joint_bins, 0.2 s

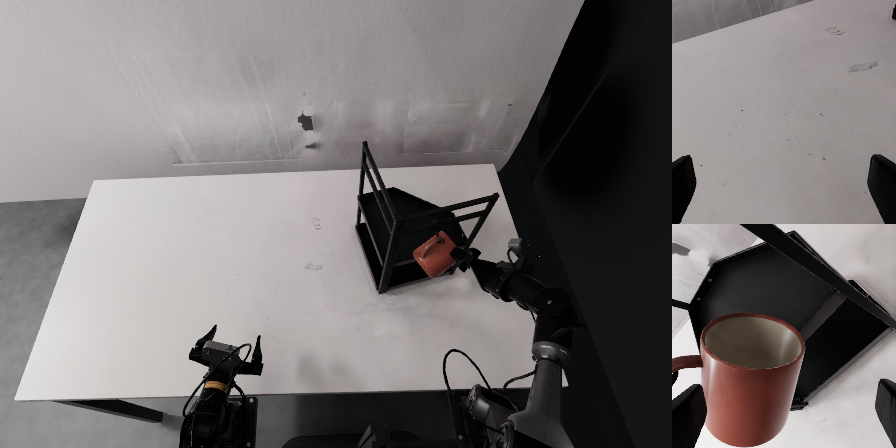R joints -25 61 -47 50 53 -12, 285 -278 252, 73 32 -61, -24 -71 -66, 100. L joints -8 3 2 -1 26 5, 171 276 140, 91 -11 -40, -21 -96 -20, 100. Camera -97 26 1062, 53 0 -85, -3 -100 -2

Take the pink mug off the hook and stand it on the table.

116 152 126 159 147 104 255 128 128 128 128 128 128 255
